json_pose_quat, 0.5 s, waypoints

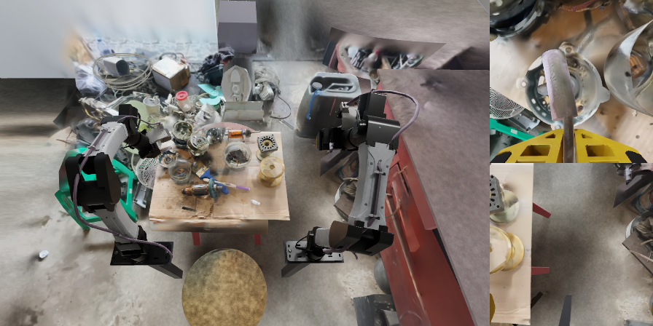R 273 -350 322, 48 1 -88, 1 -100 -1, 94. L 370 284 114, 20 -32 -93, -87 -50 -1, 4. Camera -184 -35 988, 50 -3 -87, -1 -100 2
{"right": {"position": [0.273, -0.350, 0.322], "rotation": [0.006, -0.968, -0.005, -0.249], "gripper": 0.094}, "left": {"position": [0.370, 0.284, 0.114], "rotation": [0.091, 0.850, -0.491, 0.169], "gripper": 0.004}}

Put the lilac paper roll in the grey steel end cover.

{"right": {"rotation": [0.006, -0.968, -0.004, -0.250]}, "left": {"position": [0.366, 0.287, 0.070], "rotation": [0.097, 0.852, -0.490, 0.158], "gripper": 0.000}}
